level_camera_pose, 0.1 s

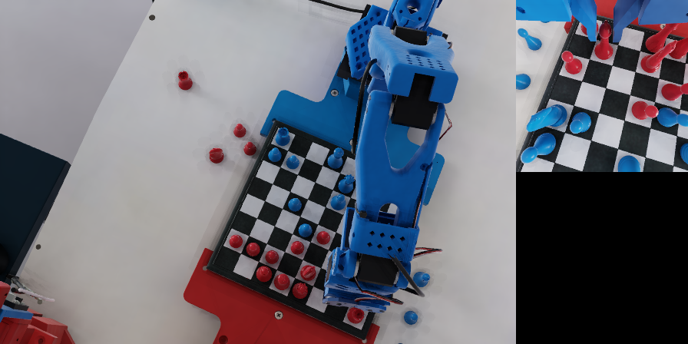R 105 677 55, 0 100 -3, -98 0 19, 9. Camera 725, 0 97 26, 100 0 0
R526669264500600497402500519009

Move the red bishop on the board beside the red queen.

R526670264500600497402500519000
